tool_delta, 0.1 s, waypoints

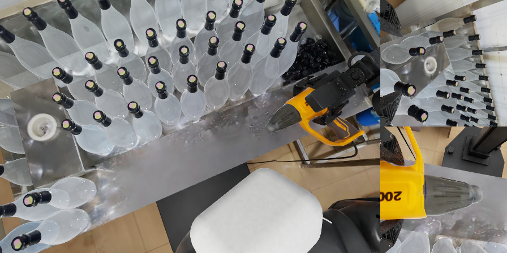R 353 741 204, -15 98 -11, -54 1 84, 87. L -498 520 -113, 12 58 81, 99 0 -14, 92. Camera 845, 0 98 20, 100 0 0

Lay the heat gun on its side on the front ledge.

R505504495499500498459
